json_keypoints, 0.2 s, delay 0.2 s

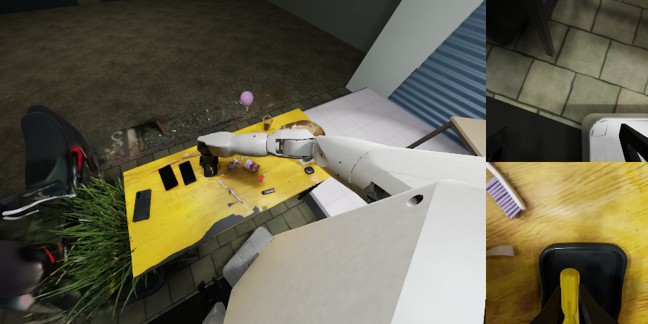R 603 -157 41, -10 9 -99, 63 77 1, 14. L 190 305 -374, 58 1 -82, 0 -100 -1, 89. Base. Head -45 60. Camera 186 0 825, 35 -36 -86, -71 -70 1
{"right": {"points": [615.2, -168.2, 159.5, 592.0, -170.0, 40.6, 613.2, -143.9, 40.8]}, "left": {"points": [120.5, 304.3, -276.5, 189.9, 250.6, -374.9, 189.5, 360.0, -374.1]}, "base": [0.0, 0.0, 0.000], "head": [-0.788, 1.043]}

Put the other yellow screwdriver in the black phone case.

{"right": {"points": [617.3, -167.5, 149.1, 598.7, -164.0, 30.2, 611.4, -148.5, 30.3]}, "left": {"points": [120.5, 304.2, -276.4, 189.9, 250.7, -374.9, 189.4, 360.0, -374.0]}, "head": [-0.788, 1.040]}
